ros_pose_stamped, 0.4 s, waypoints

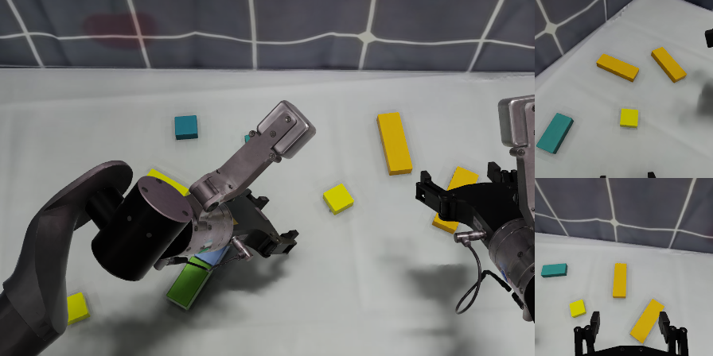R 462 -219 159, 79 14 -60, 16 -99 -2, 71. L 452 -10 64, 38 -48 -79, -78 -63 1, 51. Camera 117 -6 852, 45 0 -90, 1 -100 0
right_pose: {position: {x: 0.4624, y: -0.2187, z: 0.1590}, orientation: {x: -0.891, y: -0.066, z: -0.448, w: 0.044}}
right_gripper: {position: 0.0706}
left_pose: {position: {x: 0.4516, y: -0.0104, z: 0.0637}, orientation: {x: 0.855, y: -0.405, z: 0.289, w: 0.143}}
left_gripper: {position: 0.0506}

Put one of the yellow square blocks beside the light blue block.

left_pose: {position: {x: 0.4984, y: -0.0841, z: 0.0441}, orientation: {x: 0.827, y: -0.473, z: 0.261, w: 0.151}}
left_gripper: {position: 0.0515}
